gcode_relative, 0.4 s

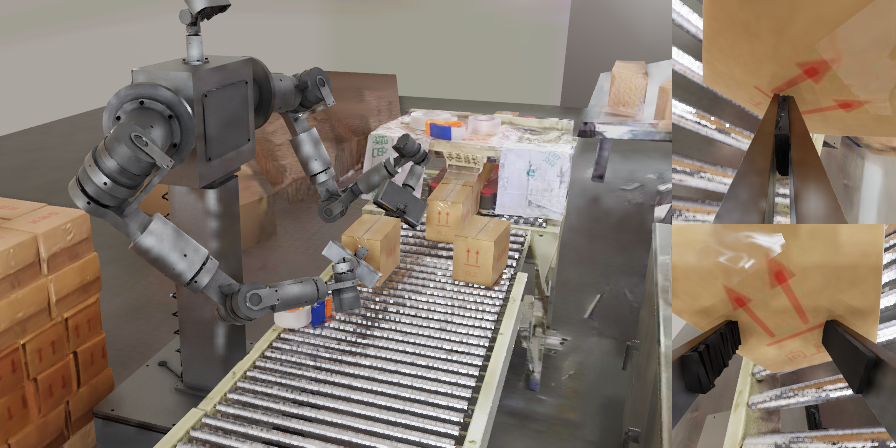R 333 179 92, -17 92 -36, 87 -4 -50, 62. L 348 405 95, -21 -68 -70, -76 -33 56, 0. Camera 937 -1678 925, -32 88 -34, 94 34 0

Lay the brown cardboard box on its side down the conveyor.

T1 G91 G1 X3.7 Y-6.7 Z22.4 A-1.3 B-0.5 C1.1 S62.2
T2 G91 G1 X2.9 Y-6.3 Z22.3 A-0.5 B-2.0 C-0.8 S0.0
